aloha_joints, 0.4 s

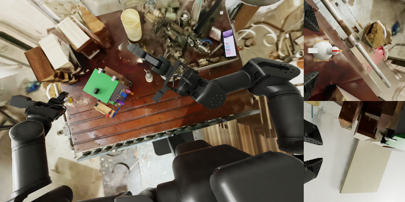R joints -65 -26 86 -121 57 44 27, 509 167 320, 73 68 -4, -17 24 95, 28. L joints -60 87 -71 -75 130 31 43, 435 697 62, 33 38 -86, 76 -65 0, 78. Camera 288 136 700, 1 1 -100, -25 -97 -1
[-1.049, 1.514, -1.243, -1.301, 2.264, 0.544, 0.746, 0.82, -1.140, -0.457, 1.499, -2.120, 0.993, 0.774, 0.472, 0.30]

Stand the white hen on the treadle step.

[-1.042, 1.436, -1.259, -1.174, 2.212, 0.559, 0.681, 0.82, -1.140, -0.457, 1.499, -2.120, 0.993, 0.774, 0.472, 0.31]
